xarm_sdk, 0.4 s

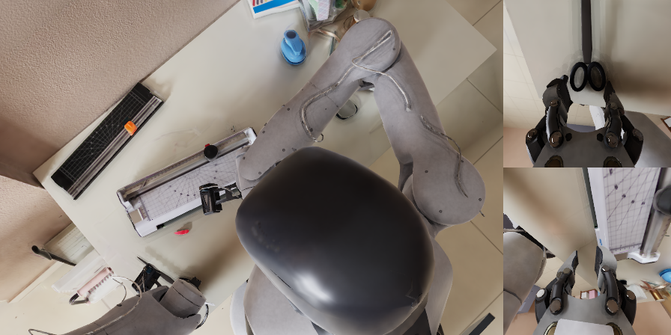R 262 -37 110, 4 6 -100, 86 -50 0, 31. L 182 252 21, 8 2 -100, 23 -97 0, 59. Camera 138 69 1282, 14 -12 -98, -67 -74 0
right.set_servo_cartesian([261.5, -37.0, 110.2, 179.8, -4.1, 59.8])
right.set_gripper_position(216)
left.set_servo_cartesian([182.3, 252.2, 20.7, -180.0, -4.7, 13.3])
left.set_gripper_position(417)

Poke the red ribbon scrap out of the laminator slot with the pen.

right.set_servo_cartesian([261.4, -37.0, 110.2, 179.7, -4.1, 59.9])
right.set_gripper_position(222)
left.set_servo_cartesian([182.6, 260.9, 15.5, -180.0, -4.8, 13.4])
left.set_gripper_position(136)
